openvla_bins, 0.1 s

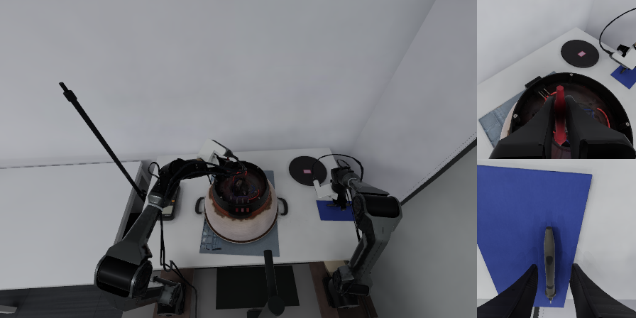R 451 194 951, 27 62 74, -3 -76 64, 30. L -39 16 744, 63 -9 77, 72 43 -54, 10. Camera 891, -2 -65 -76

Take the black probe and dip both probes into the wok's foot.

129 129 130 128 128 128 90 128 128 128 128 128 128 0
